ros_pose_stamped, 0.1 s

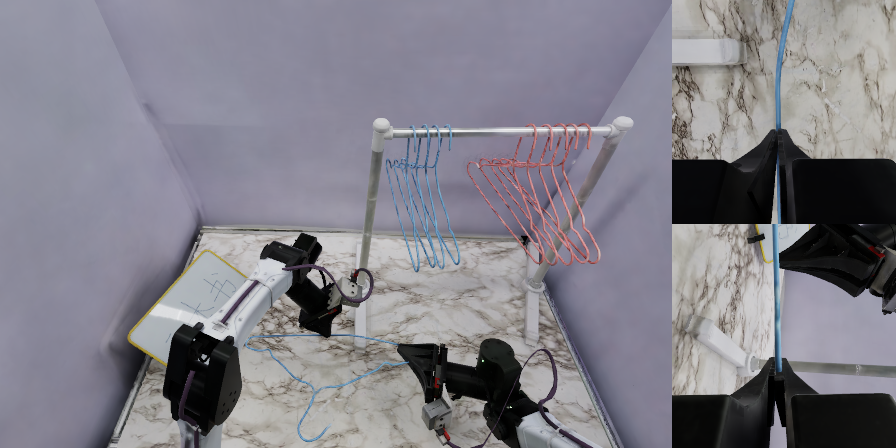R 275 -80 168, 25 95 -17, 22 12 97, 4. L 330 83 148, -20 -64 -75, -98 6 21, 3. Camera -47 62 896, 69 1 -72, 3 -100 1
right_pose: {position: {x: 0.2751, y: -0.0801, z: 0.1678}, orientation: {x: 0.166, y: 0.747, z: 0.644, w: 0.022}}
right_gripper: {position: 0.0041}
left_pose: {position: {x: 0.3300, y: 0.0831, z: 0.1476}, orientation: {x: 0.667, y: -0.654, z: 0.164, w: 0.316}}
left_gripper: {position: 0.0034}

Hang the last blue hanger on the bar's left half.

right_pose: {position: {x: 0.2742, y: -0.0801, z: 0.1690}, orientation: {x: 0.160, y: 0.747, z: 0.645, w: 0.023}}
right_gripper: {position: 0.0000}
left_pose: {position: {x: 0.3300, y: 0.0831, z: 0.1476}, orientation: {x: 0.667, y: -0.653, z: 0.164, w: 0.317}}
left_gripper: {position: 0.0296}
